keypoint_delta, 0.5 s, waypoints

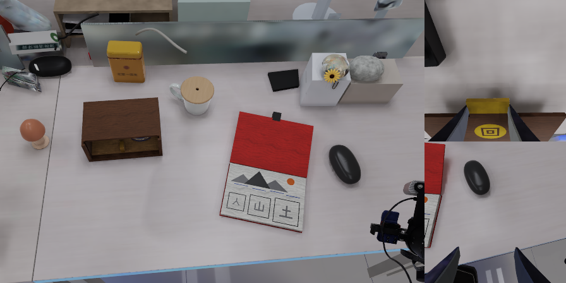R 430 696 232, 10 77 64, 99 0 -15, 59. L -522 826 260, 0 98 -18, 100 0 2, 44. Camera 865, 6 86 50, 100 -7 0

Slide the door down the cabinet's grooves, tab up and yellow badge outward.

R500500500495500501504499499 L627432480445485638533484637
